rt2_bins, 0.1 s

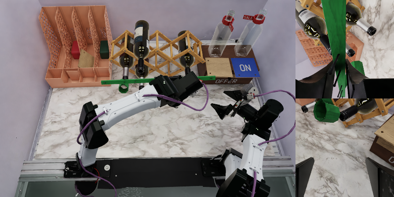R 250 -273 189, 73 68 -6, 68 -73 3, 85. L 302 -6 254, 81 4 -59, -59 -4 -81, 16. Camera -170 42 941, 49 -1 -87, -1 -100 0

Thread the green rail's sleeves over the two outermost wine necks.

0 128 128 128 128 128 128 0 128 128 128 128 128 128 255
